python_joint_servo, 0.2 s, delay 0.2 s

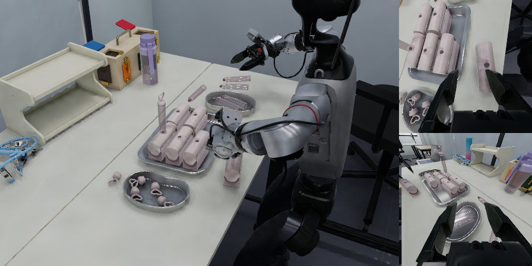R joints -21 -85 39 27 81 -21 64, 292 -263 139, 61 75 -27, 77 -63 0, 52. L joints 4 105 -16 -37 -48 4 -26, 195 129 88, 27 -63 -73, -96 -19 -19, 52. Camera -73 907 735, 32 -75 -58, -92 -40 0
right.servo_j([-0.368, -1.478, 0.689, 0.472, 1.412, -0.371, 1.118])
right.gripper.move(0.052)
left.servo_j([0.078, 1.834, -0.282, -0.641, -0.835, 0.073, -0.450])
left.gripper.move(0.052)

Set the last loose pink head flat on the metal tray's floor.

left.servo_j([0.280, 1.836, -0.166, -0.856, -0.852, 0.133, -0.233])
left.gripper.move(0.051)
